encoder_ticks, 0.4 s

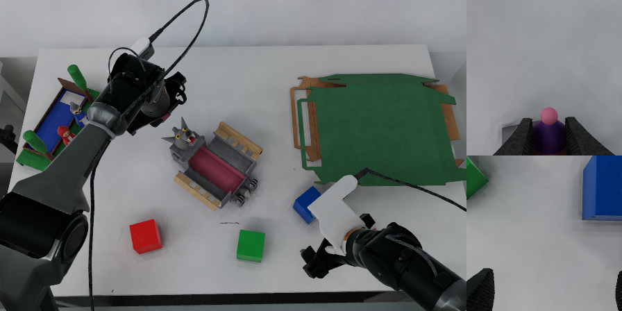R joints 37 66 -33 0 40 -4, 179 -155 89, 29 24 -93, 64 -77 0, 75. L joints -22 112 -97 6 63 -70, 431 152 123, 26 2 -97, 72 -68 18, 23. Camera 4 -3 850, 42 1 -91, 0 -100 -1
2472,2804,1676,2051,2507,2007,75,1797,3320,944,2111,2763,1246,23

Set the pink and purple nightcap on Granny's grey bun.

2472,2804,1676,2051,2507,2007,76,1811,3281,1009,1966,2520,1443,0
